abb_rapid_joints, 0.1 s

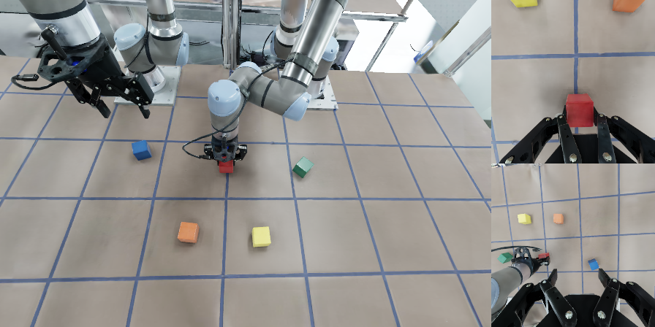R joints 90 -95 98 -97 -87 3, 473 -222 323, 5 6 -100, -4 -100 -6, 88. L joints -118 -113 -109 -47 90 -27, 430 -5 45, 0 0 -100, 1 -100 0, 50. Camera 814 18 707, -50 6 -87, 2 100 6
T_ROB_R: MoveAbsJ [90.1,-95.2,97.6,-96.8,-86.9,2.6], vmax, fine, tool0;
T_ROB_R: g_MoveTo 87.6;
T_ROB_L: MoveAbsJ [-118.3,-113.1,-109.5,-46.7,90.4,-27.3], vmax, fine, tool0;
T_ROB_L: g_MoveTo 50.0;

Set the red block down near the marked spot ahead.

T_ROB_L: MoveAbsJ [-118.3,-113.5,-109.7,-46.2,90.4,-27.3], vmax, fine, tool0;
T_ROB_L: g_MoveTo 37.6;
